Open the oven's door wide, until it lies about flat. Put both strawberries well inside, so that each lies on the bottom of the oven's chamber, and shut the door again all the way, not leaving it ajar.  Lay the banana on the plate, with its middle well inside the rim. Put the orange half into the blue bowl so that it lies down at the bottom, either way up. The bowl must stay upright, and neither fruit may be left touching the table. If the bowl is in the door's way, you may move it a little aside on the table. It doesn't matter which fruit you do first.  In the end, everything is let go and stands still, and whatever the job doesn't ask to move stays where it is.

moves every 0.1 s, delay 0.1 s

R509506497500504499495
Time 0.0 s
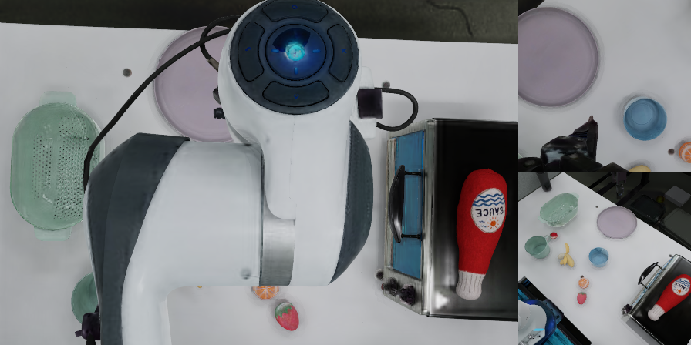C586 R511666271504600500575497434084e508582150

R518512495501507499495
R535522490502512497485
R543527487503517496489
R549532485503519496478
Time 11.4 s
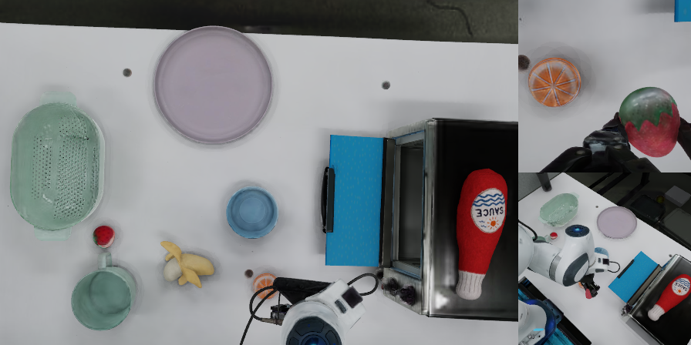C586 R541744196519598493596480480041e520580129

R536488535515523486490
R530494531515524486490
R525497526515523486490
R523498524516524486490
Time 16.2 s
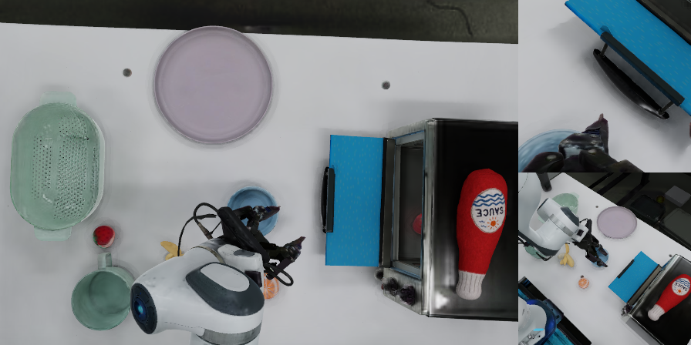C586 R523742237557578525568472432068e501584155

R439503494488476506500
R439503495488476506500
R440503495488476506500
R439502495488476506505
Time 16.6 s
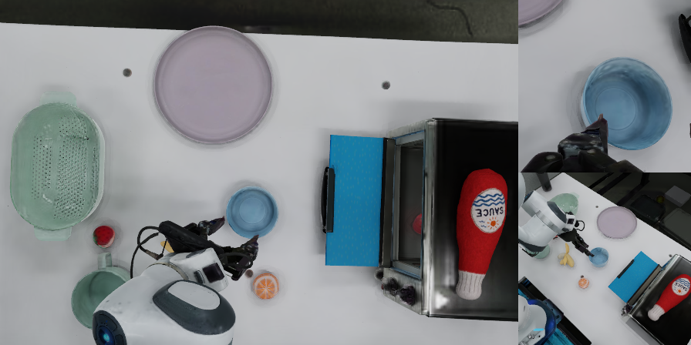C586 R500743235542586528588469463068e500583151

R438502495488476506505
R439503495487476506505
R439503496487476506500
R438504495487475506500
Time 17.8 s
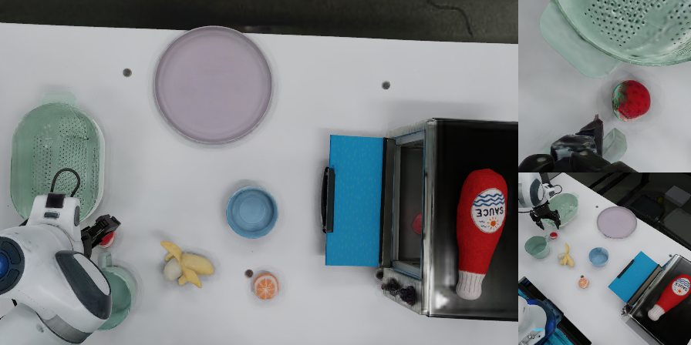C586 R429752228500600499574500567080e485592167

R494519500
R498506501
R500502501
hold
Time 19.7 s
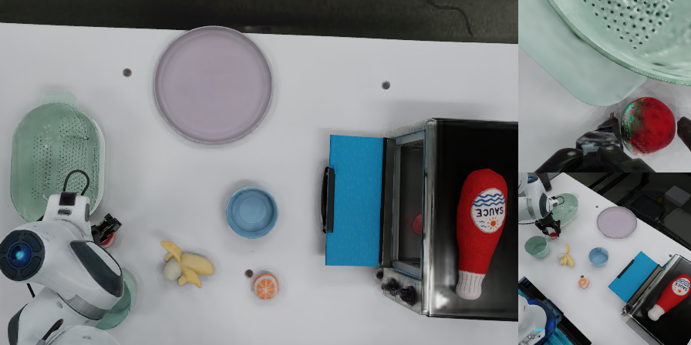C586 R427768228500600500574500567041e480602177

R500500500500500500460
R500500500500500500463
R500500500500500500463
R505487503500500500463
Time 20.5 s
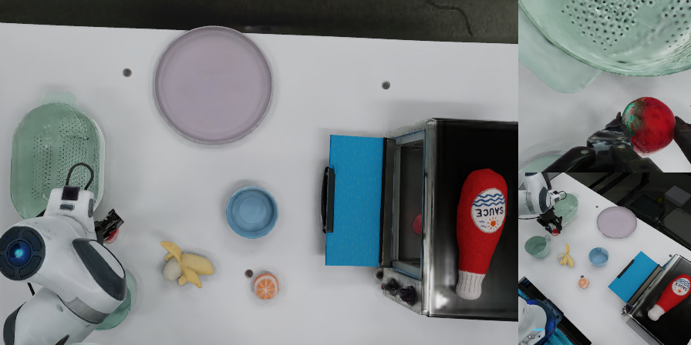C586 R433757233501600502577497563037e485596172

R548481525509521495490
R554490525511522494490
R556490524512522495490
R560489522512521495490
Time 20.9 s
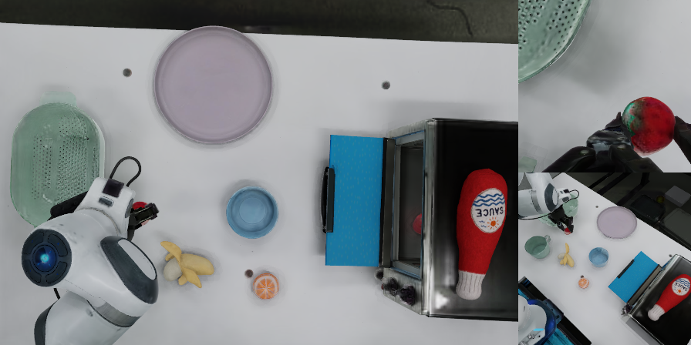C586 R457748245512598515593483531037e490590164

R560490518511521495490
R560492516512524494490
R559493515514527493490
R560495511514527492490
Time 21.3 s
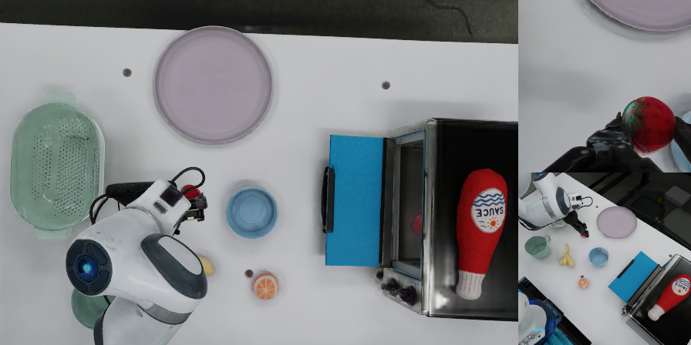C586 R483745252528593525596474492037e493588162

R561495510513527492490
R563495509513526493490
R562497508513525493490
R563499506513525494490
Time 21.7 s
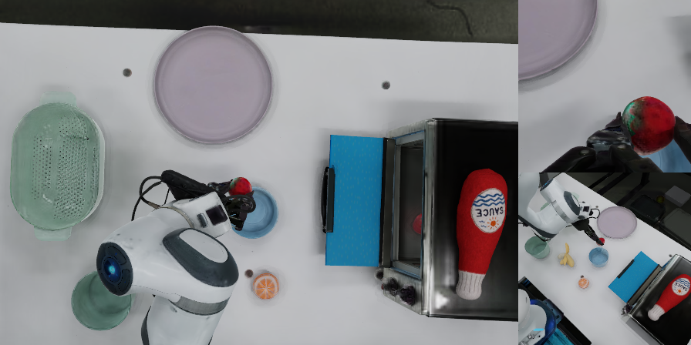C586 R510743255547584527581470450037e493588163

R562499506512524494490
R562499506512524494490
R562498505512524494490
R562499505512523494490
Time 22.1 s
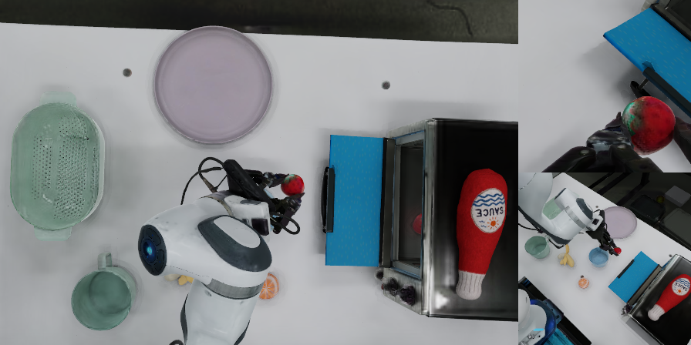C586 R534742256561576521558475423037e493591168

R563499505511523494490
R563499505511524494490
R562499505511525494490
R560501504511524494490
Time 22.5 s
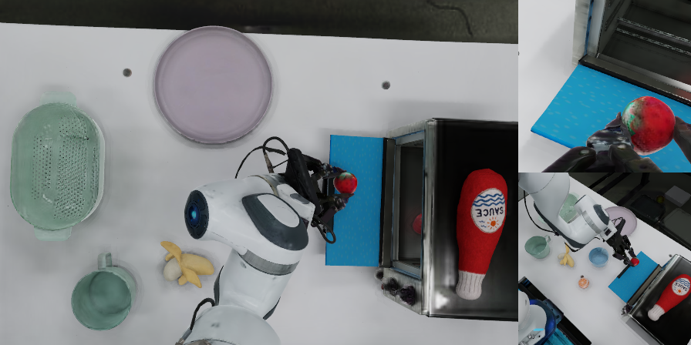C586 R561741258573567509524487404037e492597177

R560502504511523494490e508524528
R552506503507515496490e512521524
R545509503504508498490
R539513500502503500490
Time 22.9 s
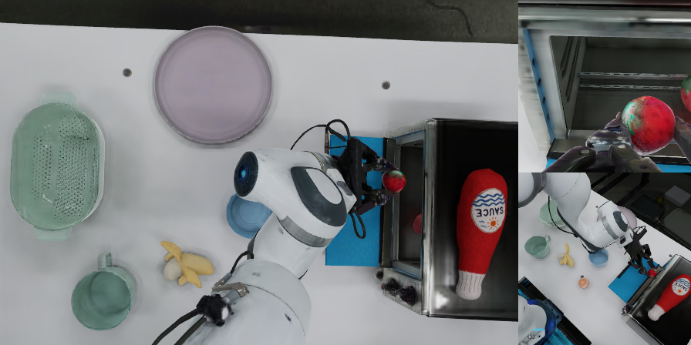C586 R587743258579562496495499400037e496607188

R539514500
R535518500
R530519501
R520521502
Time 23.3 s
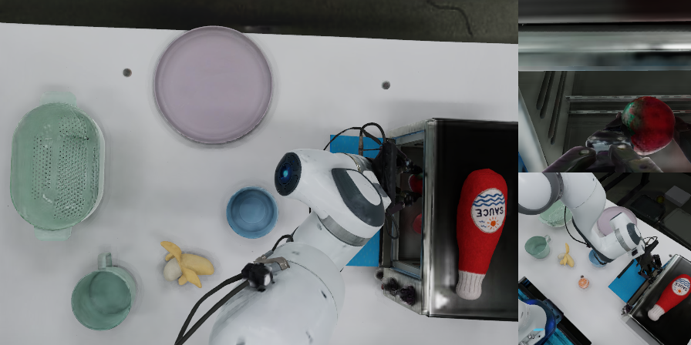C586 R601750257578562495495500400037e500614194

R515522502
R509519501
R507516501
R503508502500500500522
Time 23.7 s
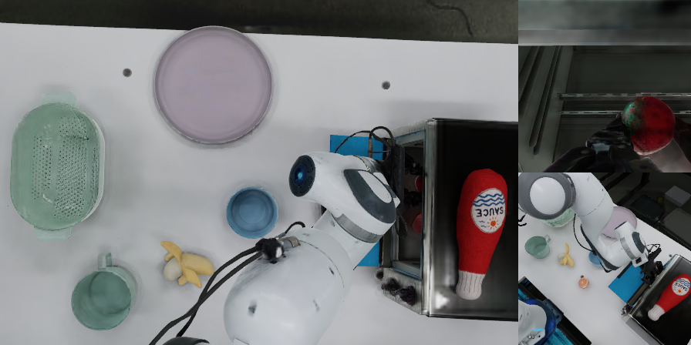C586 R606757257579562496495500400037e502620198

R502504502500500500522
R500501502500500500522
R500501500500500500515
R500501500500500500507
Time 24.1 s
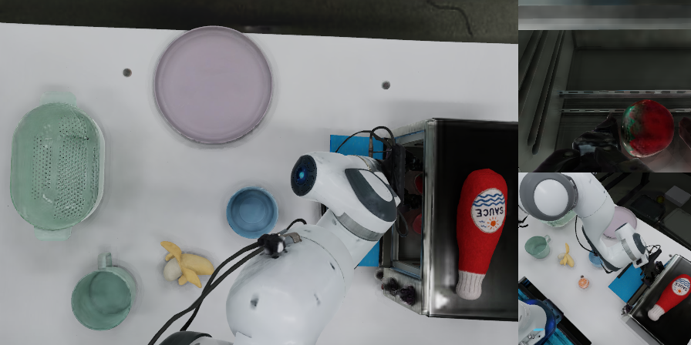C586 R606758258579562496495500400056e503621199

hold
hold
R492490501
R484480502
R473471500
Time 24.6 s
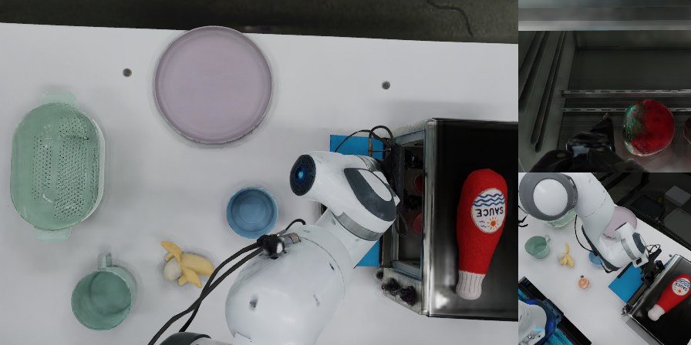C586 R604755259579562496495500400059e501618197

R469471497
R458476495
R448477495
R438482493499500499492
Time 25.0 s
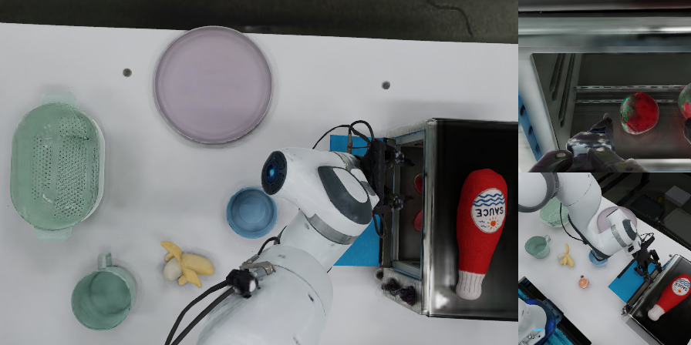C586 R587744258579562496495500400059e495609189

R437485493499501497492
R437495493499501495476
R437500494499501494483
R438504494500500494467
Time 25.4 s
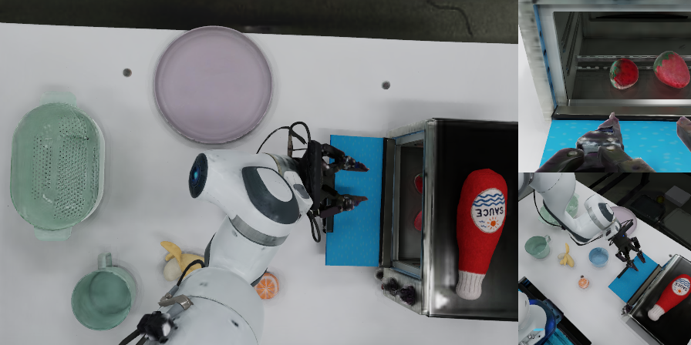C586 R560741256582557496495499400040e485605183

R441505495500501493476
R457514496500501495478
R469522497499501496487
R493529499499501499495
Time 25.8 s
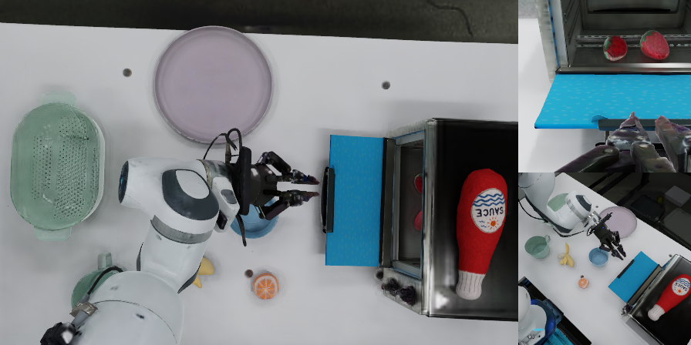C586 R540746254587550496495500400009e475610183

R505528500
R515522500
R519516499
R521511500e496509504
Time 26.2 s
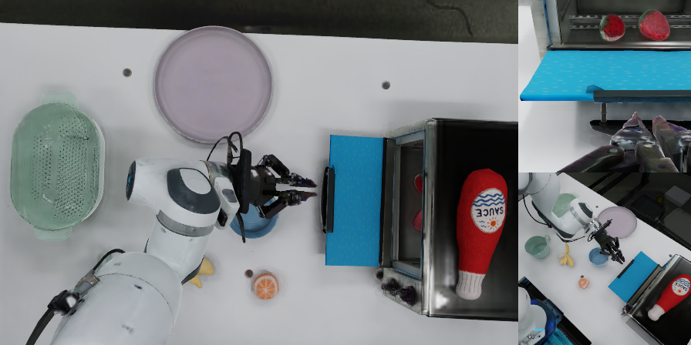C586 R545755254587550494494499400009e472618188

R521511499e495509504
R518510499
R514507498
R508502500
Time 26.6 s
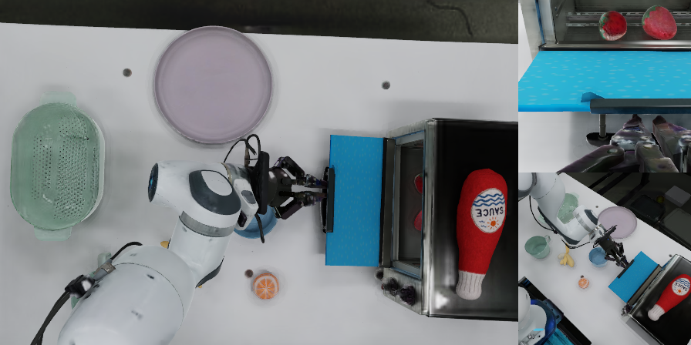C586 R553759254587550494494499400009e472621190

R503501500
hold
hold
hold
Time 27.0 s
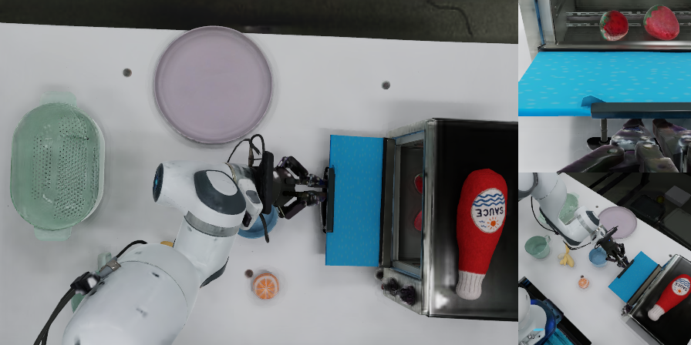C586 R553759254586550495494499400009e473620190

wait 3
R501491501501499504500
R502481500501499508500
R506467498501500513500
R511460498500501515500
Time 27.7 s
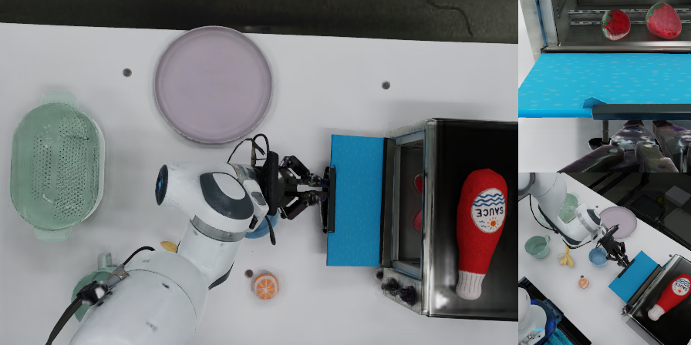C586 R554753254581559496495500400009e479612185

R517462498500500516500
R520465498500500516500
R523469496501500516500
R526471497500500516500
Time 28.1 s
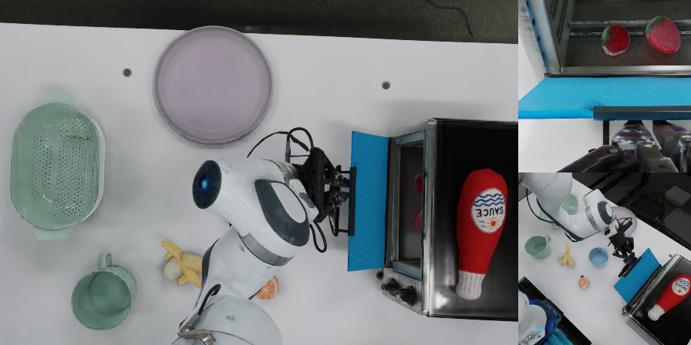C586 R561738254565576497494500400009e496595174

R530476496500500516500
R532479497500500516500
R529486498501499515500
R526490499501500513500
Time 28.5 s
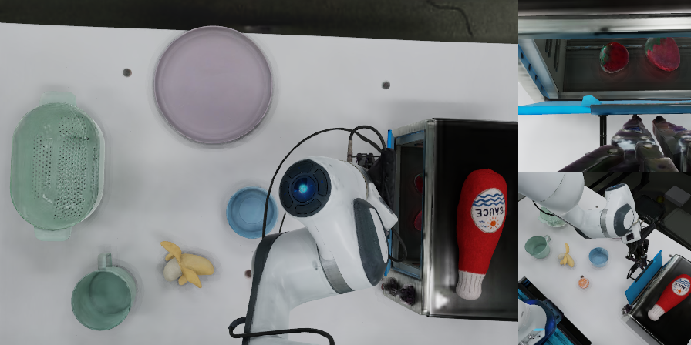C586 R575729252546589498495500400009e508588166

R522495499500500510500
R519497500499500509500
R515499500500500507500
R514499501500500505500
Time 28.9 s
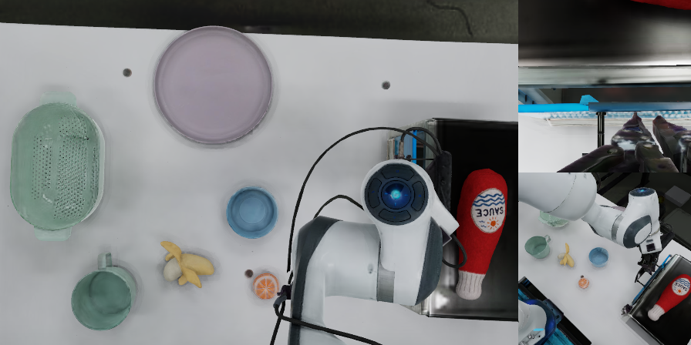C586 R583727252535594498494500400009e514588164

R511500501500499504500
R510501501500499503500
R506501501
R506500500
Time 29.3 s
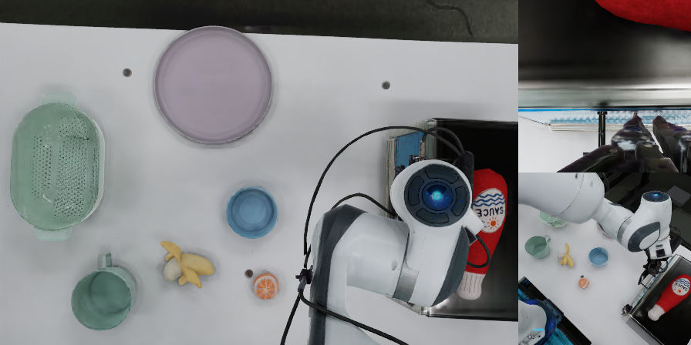C586 R586727252531595498495500400009e516588165

R506500500
R506500500
R506500500
R506500500
R506500500
R506500500
R506500500
R506500500
R506500500
R506500500
R506500500
R501492500500500501500
R496484501
R490474499
